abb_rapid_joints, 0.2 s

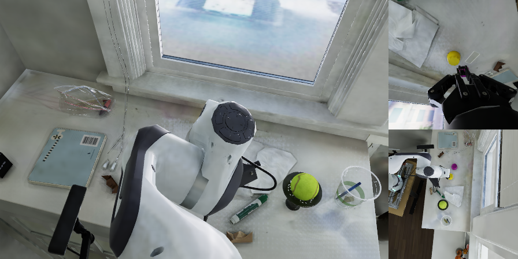R joints 33 -18 -15 -143 17 147 -48, 489 190 93, 25 34 -91, -81 59 0, 23. Camera 124 8 761, 54 25 -80, 44 -90 1
MoveAbsJ [32.7,-17.6,-15.0,-142.7,17.1,146.9,-48.2], vmax, fine, tool0;
g_MoveTo 23.0;

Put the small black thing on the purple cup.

MoveAbsJ [35.1,-10.7,-12.7,-137.1,18.8,149.0,-45.4], vmax, fine, tool0;
g_MoveTo 0.0;
